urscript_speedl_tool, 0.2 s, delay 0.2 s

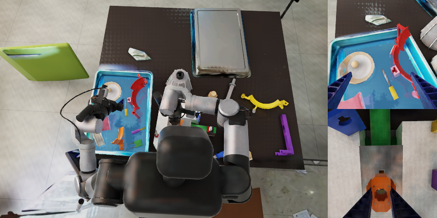R 69 1211 385, 25 97 -5, -15 -1 -99, 30. L -280 1122 496, 25 58 78, 95 -1 -30, 103. Camera 1341, -1 94 35, 100 1 0

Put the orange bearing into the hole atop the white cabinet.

speedl(in_tool([0.000, -0.003, -0.001, 0.01, 0.01, 0.00]), a=5) # right
rq_move(255) # right
speedl(in_tool([0.000, 0.000, 0.000, 0.00, 0.00, 0.00]), a=5) # left
rq_move(0) # left
